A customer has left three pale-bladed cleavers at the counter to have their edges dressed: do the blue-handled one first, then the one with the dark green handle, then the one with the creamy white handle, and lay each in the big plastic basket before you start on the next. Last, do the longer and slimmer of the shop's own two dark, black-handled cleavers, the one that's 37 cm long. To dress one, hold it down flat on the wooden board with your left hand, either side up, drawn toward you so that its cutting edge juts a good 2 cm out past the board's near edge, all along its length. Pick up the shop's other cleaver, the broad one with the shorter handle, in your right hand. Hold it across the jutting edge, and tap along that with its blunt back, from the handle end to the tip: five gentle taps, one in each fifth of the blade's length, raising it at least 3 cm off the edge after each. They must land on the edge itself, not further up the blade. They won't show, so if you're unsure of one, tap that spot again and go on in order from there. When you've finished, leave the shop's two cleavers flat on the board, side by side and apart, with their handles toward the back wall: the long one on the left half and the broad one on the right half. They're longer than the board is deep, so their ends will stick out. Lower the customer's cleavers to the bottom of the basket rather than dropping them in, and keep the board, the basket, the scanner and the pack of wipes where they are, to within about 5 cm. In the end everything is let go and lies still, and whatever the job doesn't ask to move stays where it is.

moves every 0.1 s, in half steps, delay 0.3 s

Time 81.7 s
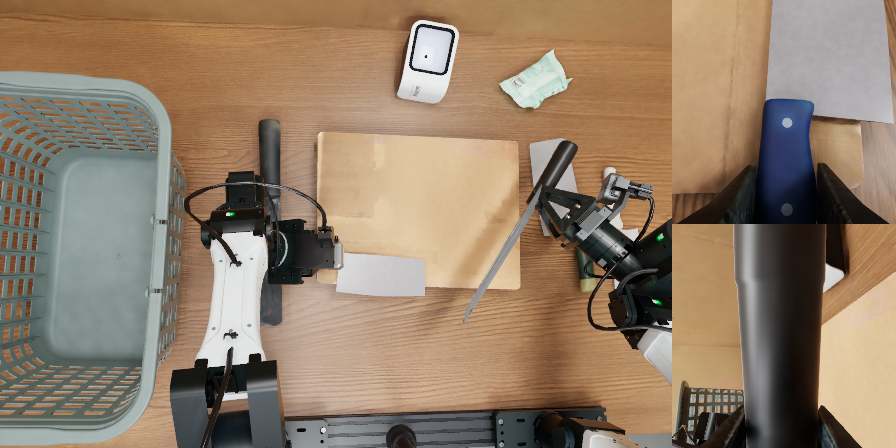C582 R598672283438535570536592486031 L513700254564577491499489401028

R503516563446552494490 L519496522508496483490
R482512548449546495490 L518494520506496484490
R465506525451540490490 L517494518507496486527
R458502513453534484490 L517494518507496486527
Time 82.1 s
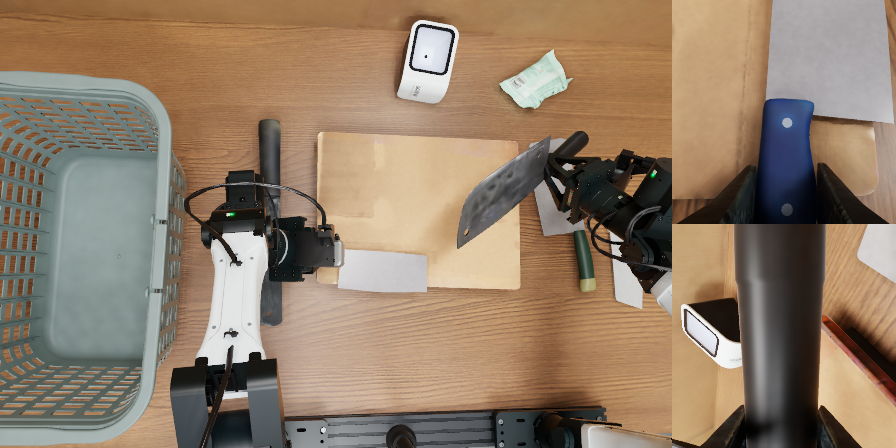C582 R608684295464568564528573437031 L514700255565576493499492400028

R459490497458530475490 L516484519507496490521
R460478490463526468490 L513478518506498499500
R476466478467526458490 L510480517506498523500
R490460474473526451490 L508482516507498548500
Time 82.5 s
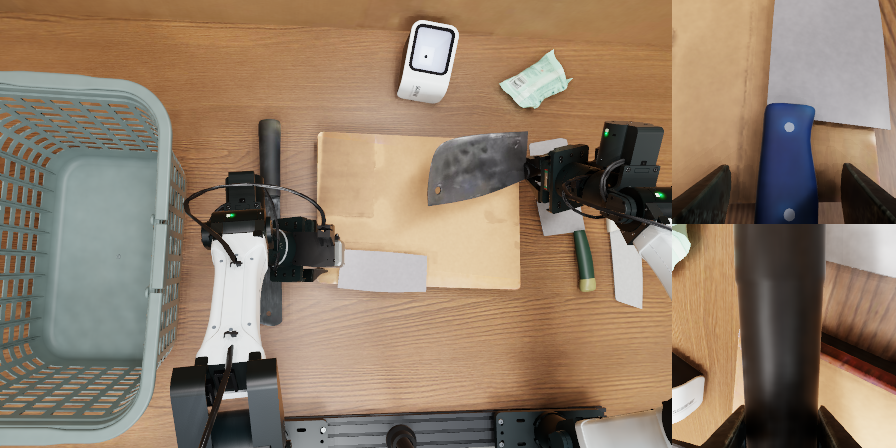C582 R603691294481591537519540410031 L514700255567574494499492400052

R489470467479516446490 L506482517508498560500
R486484465483506444490 L503482516508496560500
R482516480490498460490 L499484518507494549500
R482542495498494477490 L500482520510494540500
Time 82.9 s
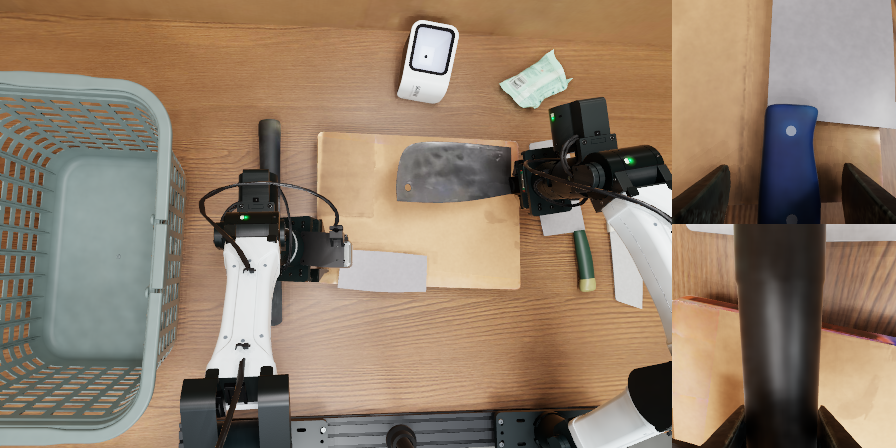C582 R598689285504599510516510402031 L515700256554584494498493400053

R495546504503496488490 L501488522509492524500
R504546500502498490490 L500494520508492512500
R507528492498498490490 L499494518505492502500
R506514495498498492490 L503494516506494499500
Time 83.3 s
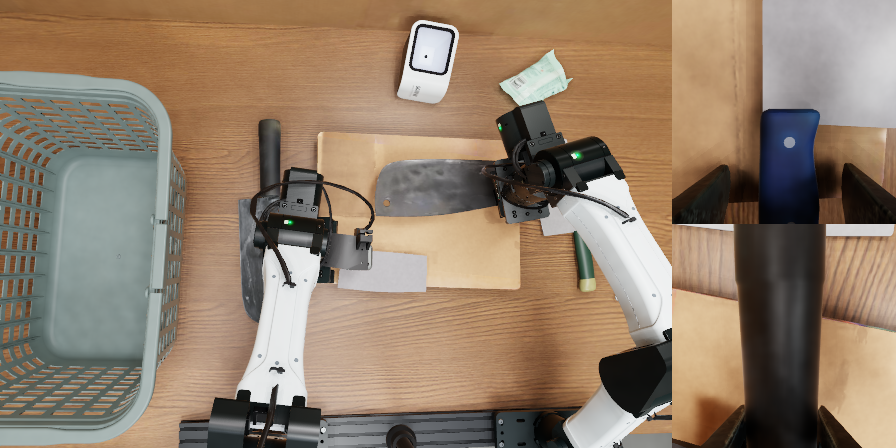C582 R594693282520598503518500402031 L515701255528596494498495400053

R503502497501498493490 L505494515505494497500
R504500498501498493490 L503494516505494497500
R504498498501498493490 L505494515505494497500
R504498498501498493490 L505494515505496497500
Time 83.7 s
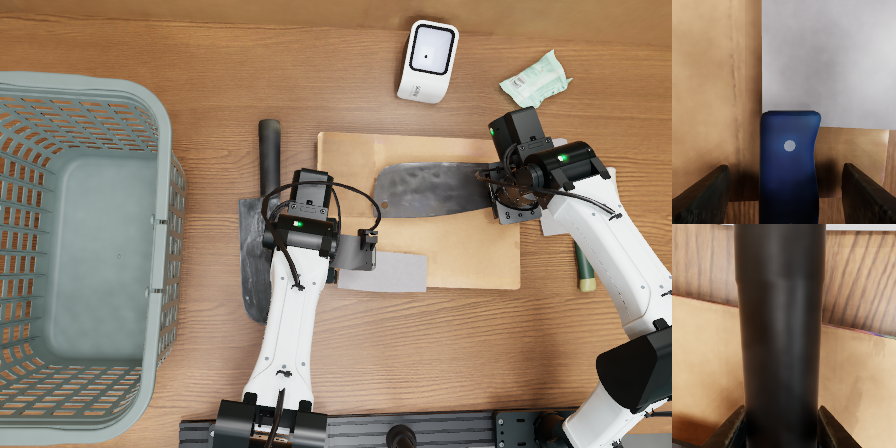C582 R594698281521598503518499402031 L515701255524597495498495400053

R501498497501498493490 L505494515505496497500
L505494515505496496500
L505494515505496496500
L505494515505496496500
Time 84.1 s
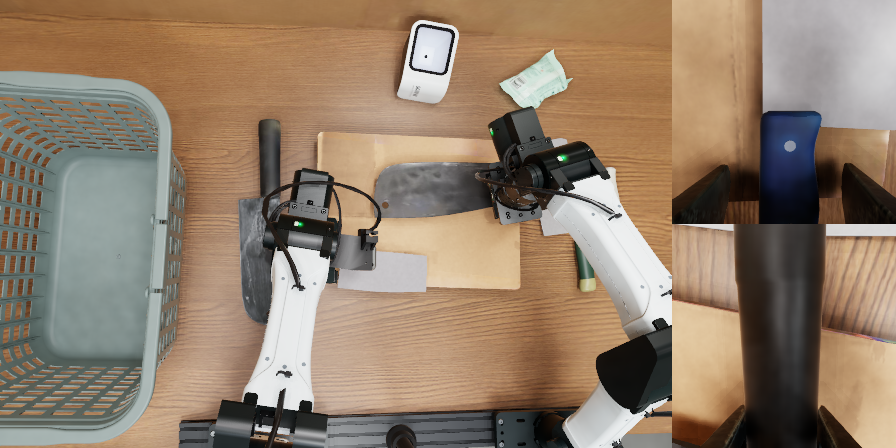C582 R595698282523597503518499402031 L515701255524597495498495400053

L505494515505496496500
L505494515505496496500
L505494515505496496500
L505494515505496496500
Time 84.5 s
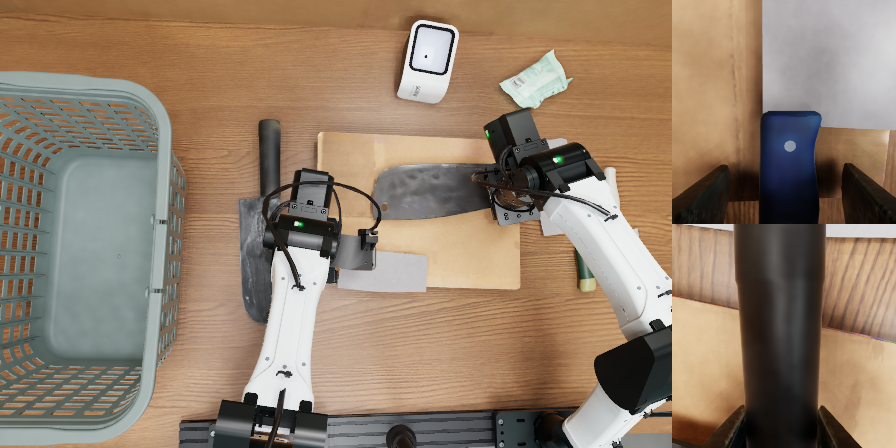C582 R594698281524597504519499402031 L515701255524597495498495400053

L505494515505496496460
L505494515505496496460
L508492507502496495468
L508492507501496493474
L508492507501496493474
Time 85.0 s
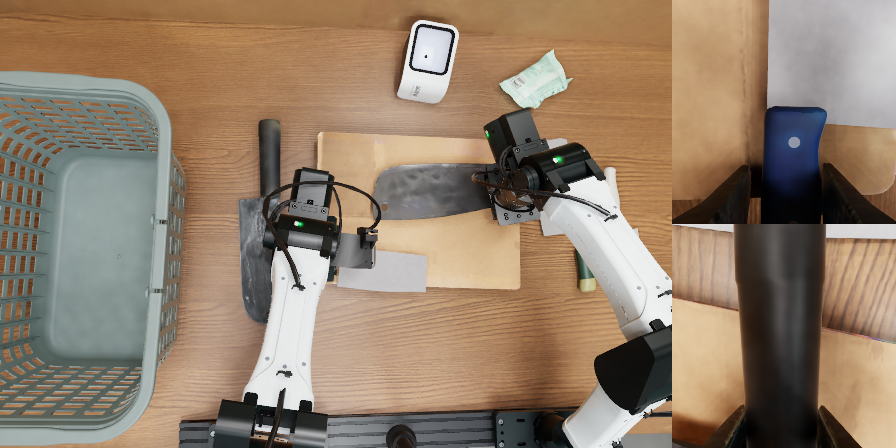C582 R595698281525597504519499402031 L514701257523597497499497400030

L508492507501496493474
L508492507501496493490
L508492507501496493490
L508492507501496493490
L508492507501498493490
L508492507501498493490
L508492507501498493490
L508492507502498495490
L506492508
L505492506
L505492506
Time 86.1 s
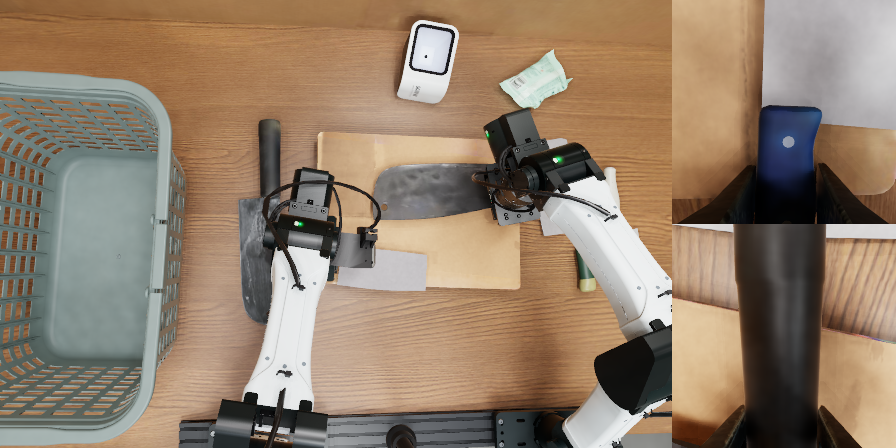C582 R595698281525597504519499402031 L514701257523597497499497400027

L505492506
L505494506
L505494506
L507494506
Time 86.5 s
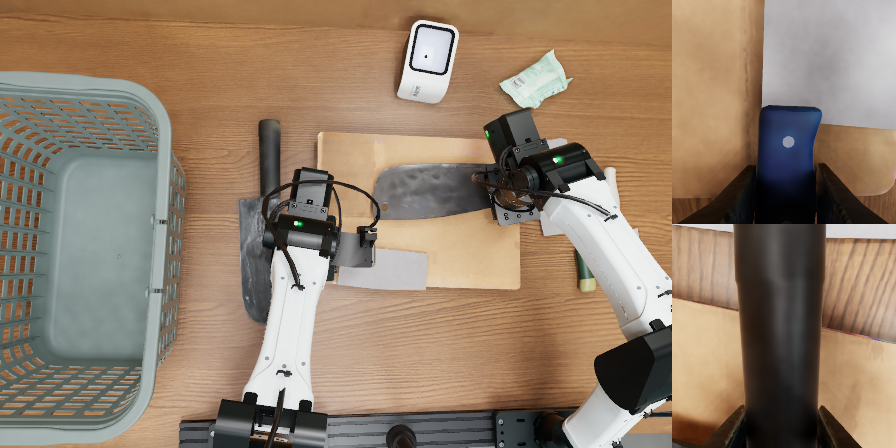C582 R595698281525597504519499402031 L514701257523597497500497400027

L506494504
L506494504
L506494504
L506494504
L506494504
L505494502
L505494502
L503496501
L503496501
L501496502
hold
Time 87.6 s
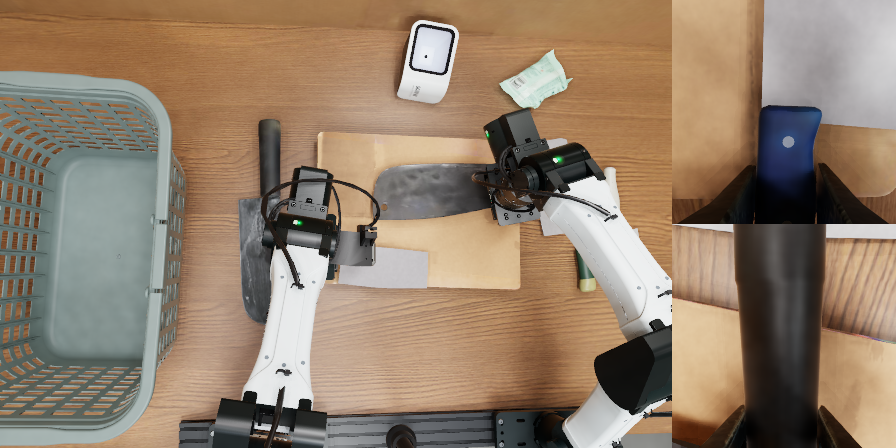C582 R595698281525597504519499402031 L515701257524597497501497400027

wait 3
R500510500 L500462500
R500520500 L500428500
R500524500 L500380504505502497490
R499524503 L499346512513504494490
R499516503501500502534 L490328527526500490490
R499510503500500500534 L480330538535498486490
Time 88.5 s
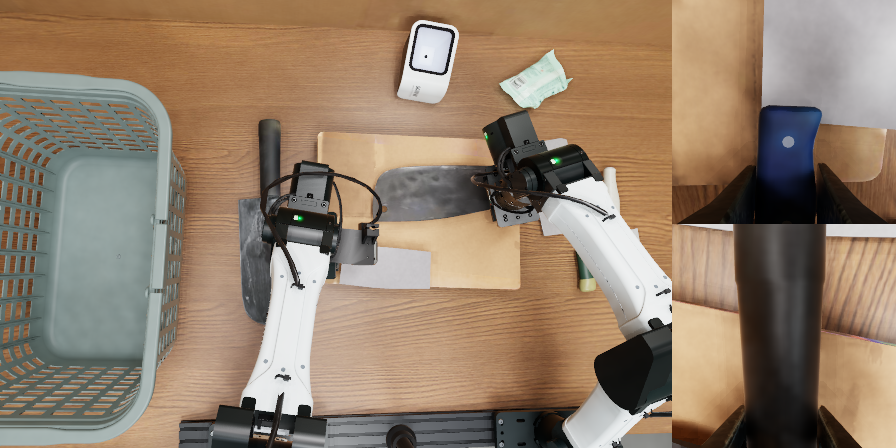C582 R595699281525597503519498402031 L515695257524597494501494400027

R501504502498500501527 L458338542539490484490
R501498502 L446344540542486485490
R496470502 L435348537544480486490
R493442503 L430350530543476489490
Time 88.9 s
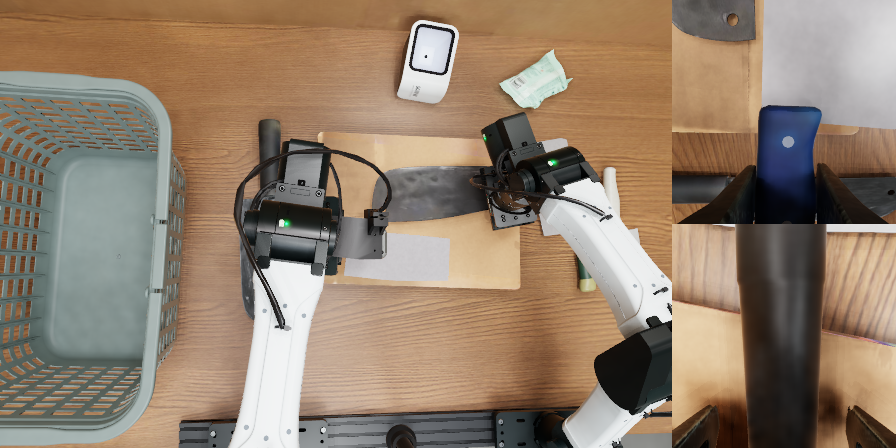C582 R595701281525597504519499402062 L513668262529596507502506400027

R490398502501496502506 L419352520544470491490
R490364502502490504506 L408356512542466491490
R531392496493458510500 L394378499536458492490
R574438492485426516500 L383396490530452493490
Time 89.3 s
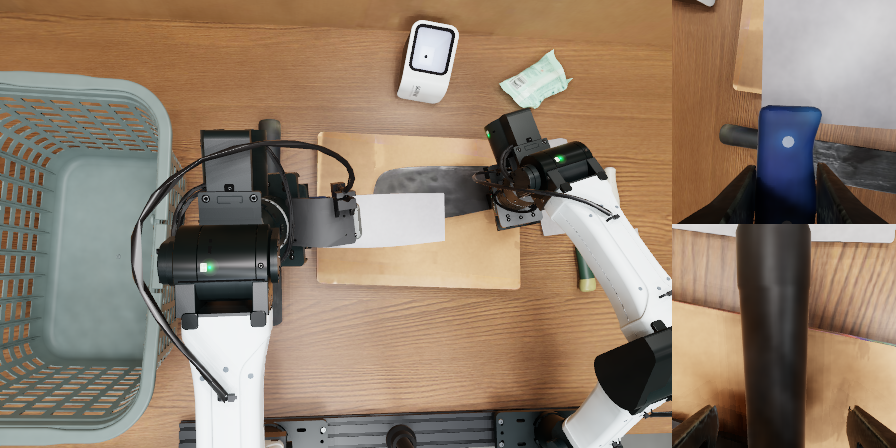C582 R595695280526597501519496402063 L501644270532589533516529406027

R612484475473398517500 L370436476518440492490
R632510465466384516500 L360466468511432490490
R622524459469372519500 L356486456500426487490
R611526455473364522500 L358502447492422482490
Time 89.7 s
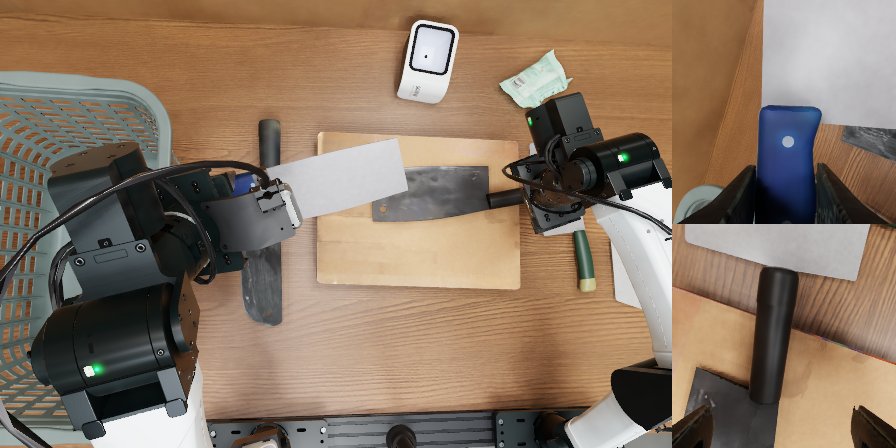C582 R601678278521598503537495407066 L482625271523579556538546419027

R604530448480360523500 L361516439488420479490
R599532443487360524500 L364518435488418479490
R581532442492368521500 L371522430489418476490
R567530445497378521500 L375528426490418474490
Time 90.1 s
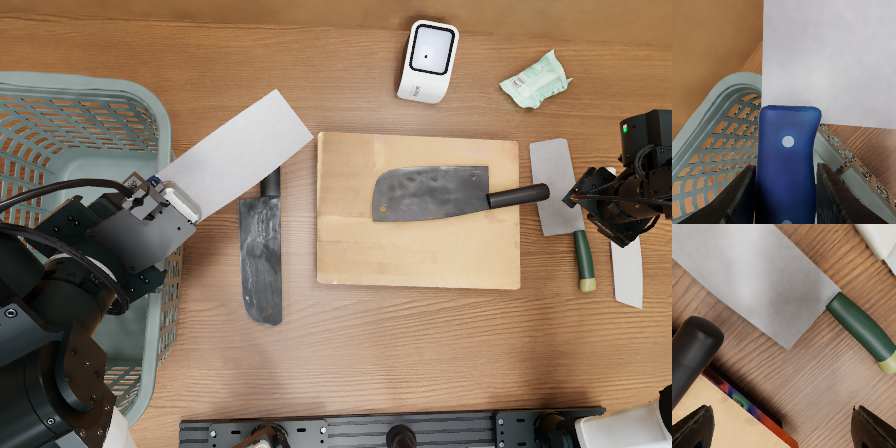C582 R624680272513599498580488441066 L458621265505577564567544441027

R532522465499412516500 L381540425493420475490
R508514483499442512500 L387554422492420473490
R495510498500468509500 L421580444492440477490
R492508502500482509500 L452594463492460484490
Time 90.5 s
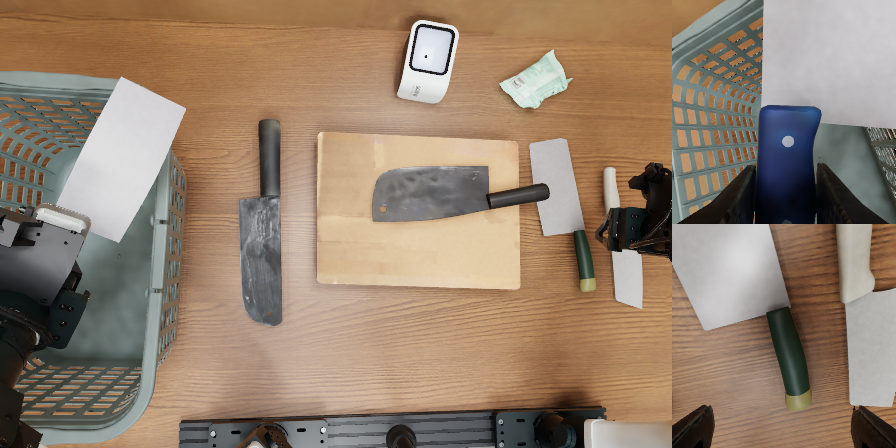C582 R640684262506600498600494494066 L437623254488579560590534473027

R492508502502490508500 L485572476493478490490
R492508502501492506500 L498532477496486495490
R494508501500496504500 L500500480499490503490
R495506498 L498494481500492504490
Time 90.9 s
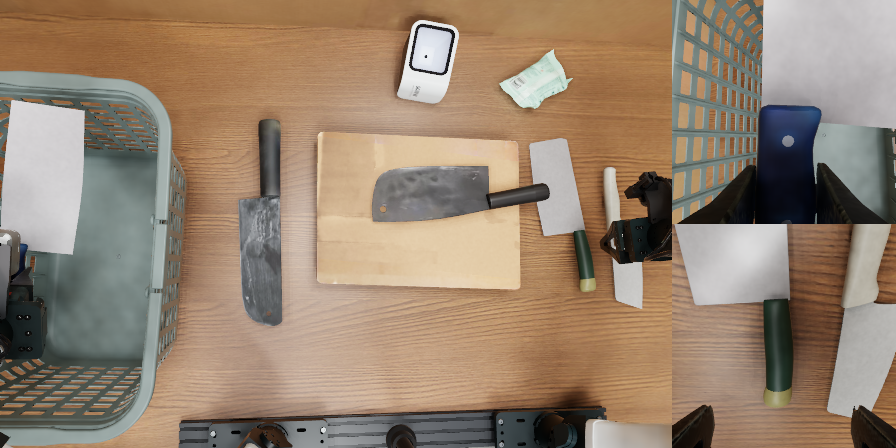C582 R641684261504600498599496510066 L424634247481582553597524498027

R497504499 L497500484499492503490
R499504498 L495506485496492502490
L496506486496494502490
L498504490
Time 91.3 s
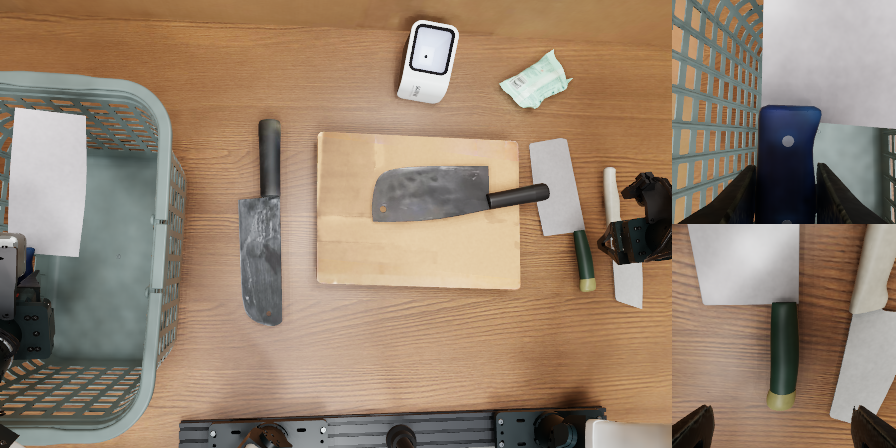C582 R640685261502600499599499513066 L425636246481582553597523500027

L497502495
hold
hold
hold
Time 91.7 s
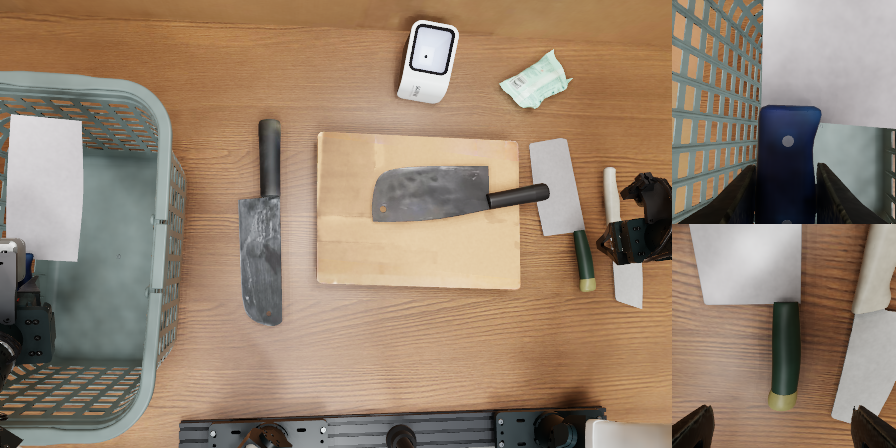C582 R640685261501600499599499513066 L424636245479583551597523502027

hold
R503524501 L500522504497500495490
R503546503498500501500 L499546507494498492490
R502584499 L501594511487496482490
R502614499495498503500 L504632514479496474490
R498620492489498505500 L512666512472496469490
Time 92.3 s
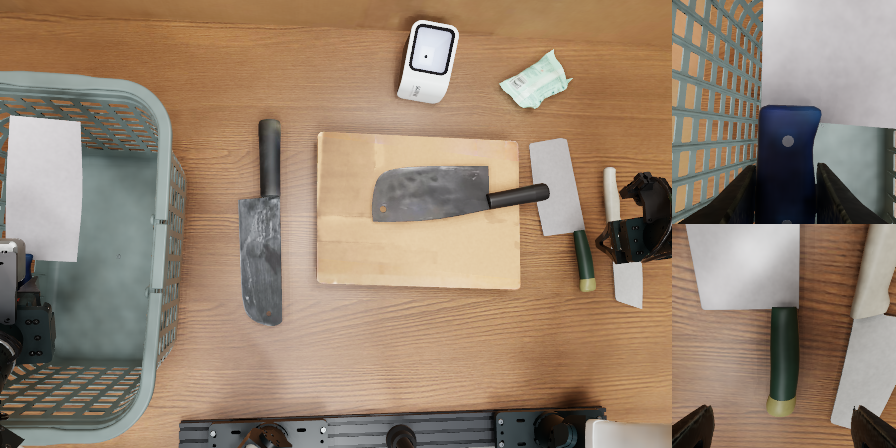C582 R640687262502600500599498513066 L424638245479583551597523503027

R496608486487500506500 L518686509469498466490
R498578492491500504500 L528696503467500467490
R499562494493500503500 L532692494466502469490
R498540492495500503500 L533684489469506477490
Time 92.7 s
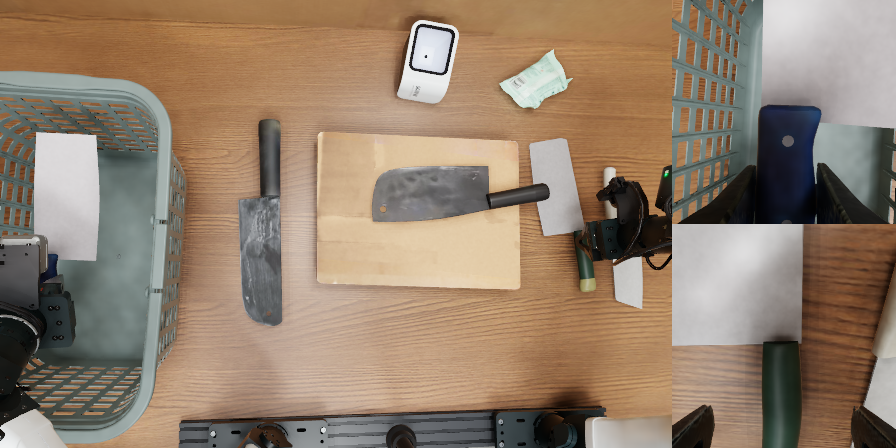C582 R640703263502600501599498513066 L424657245486589543599513505027

R498526492495500503500 L531680490474510481490
R498518492 L527652492481508487490
R500516496 L525630493486508489490
R499516494 L522596496490508492490
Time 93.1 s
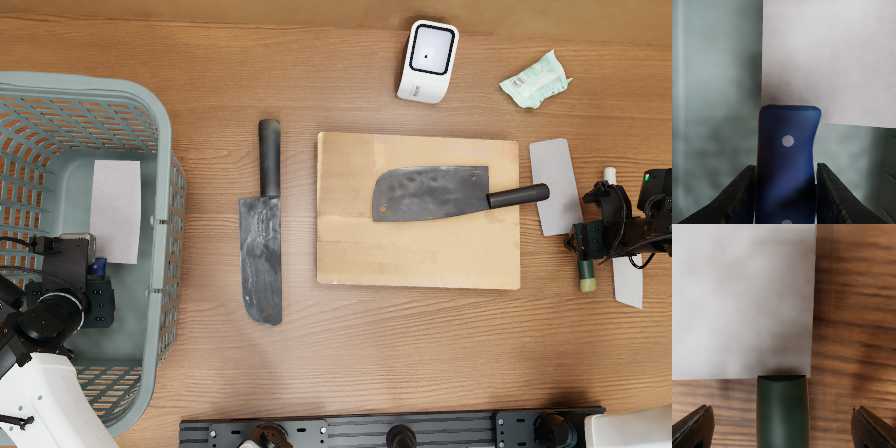C582 R640710263501600500599499513066 L426686244497595530600501505027

R499516494 L519580498491508491490
R500512496 L519556498492508493490
R501508497 L520540500492508493490
L520528500492508493490
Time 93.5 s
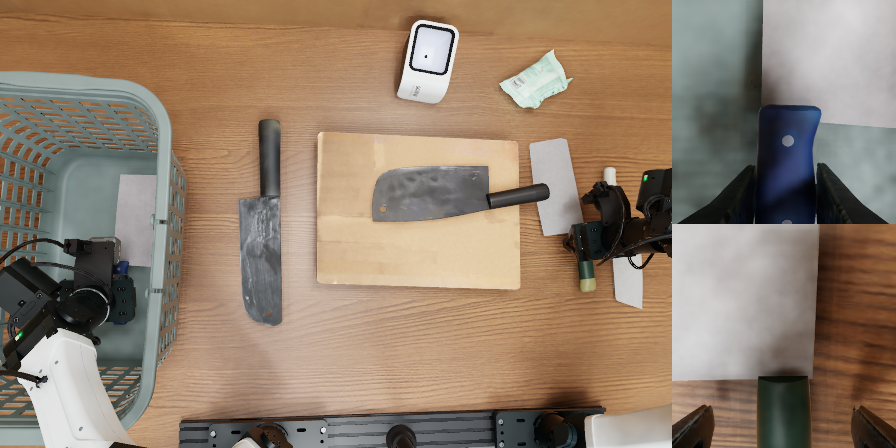C582 R640711263501600500599499513066 L427704243500596526600499504027

L518526501495508494490
L518526501495508494490
L518526501495508494490
L517522499495506494490
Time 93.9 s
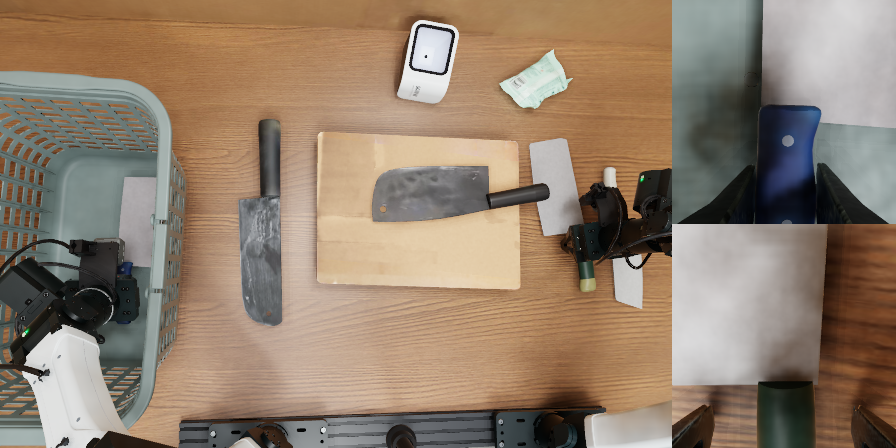C582 R640712262500600498599500513066 L428706243500597526600499504027

L511512499496504495490
L506504499
hold
hold
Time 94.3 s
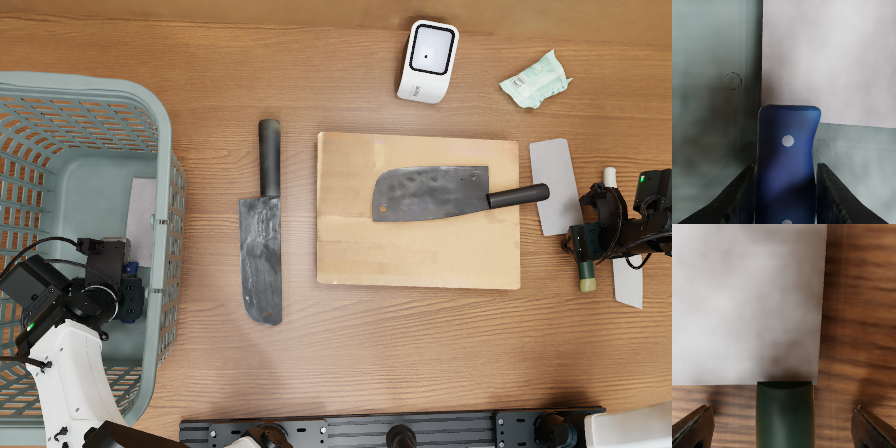C582 R640712262500600498599500513066 L429709243503597524600497502027

hold
hold
hold
hold
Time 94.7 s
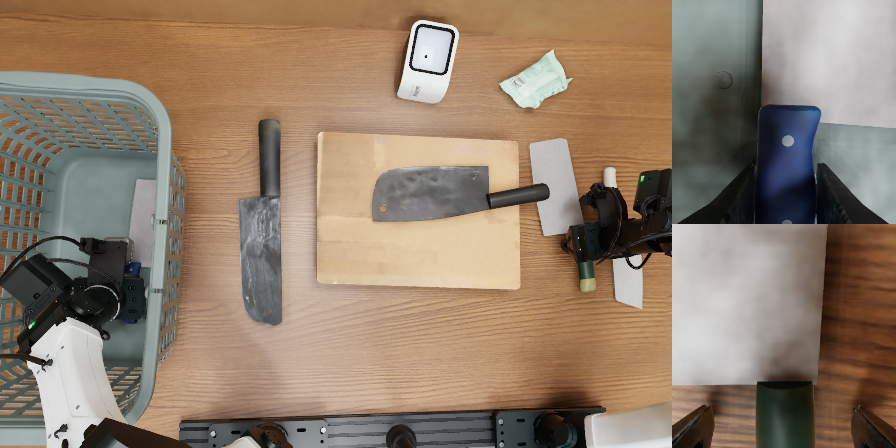C582 R640712262500600498599500513066 L430710242504597523600496501027

L497506503
L497512503
L497516503
L497514503
L500510500501500502534
L501508497500500500534
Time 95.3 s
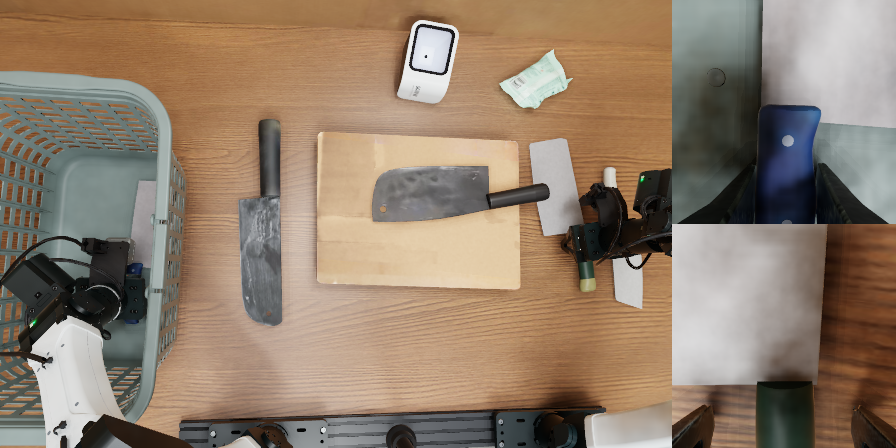C582 R640712262500600498599500513066 L430711242505597522600495501027

R500498500500500500460 L502502495500500500525
R500498500500500500460 L504500494
R501498502500500500460 L502480490
R498500501500500500471 L502462486
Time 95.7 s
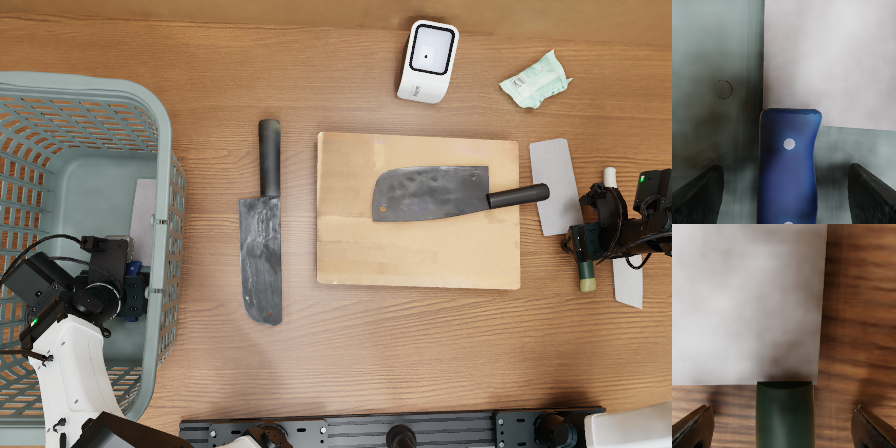C582 R640712262500600498599500513057 L430711243504597524600496501059

R498498501500500500473 L498448486
R498500501500500500473 L485436496505498506500
R498500501500500500473 L477442508510500511500
L477456508510498511500
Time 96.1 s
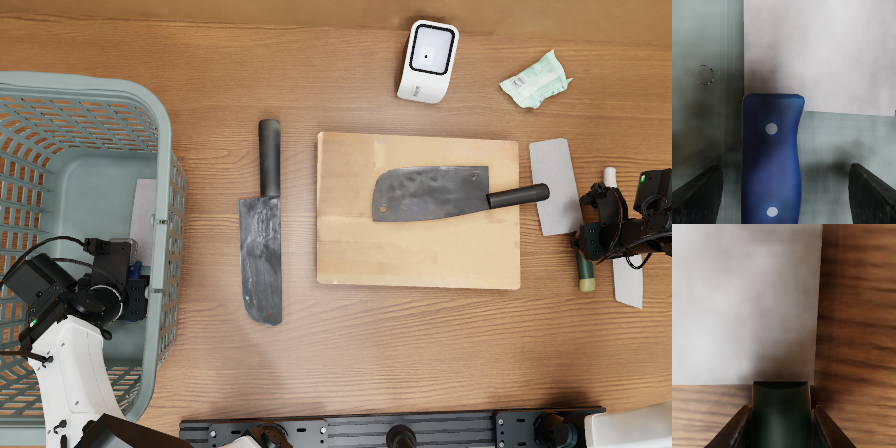C582 R640712262500600498599500513027 L432710241507598520600492500060

L482470504506498508500
L484474503505498506500
L484474503505498506500
L482474504506498508500
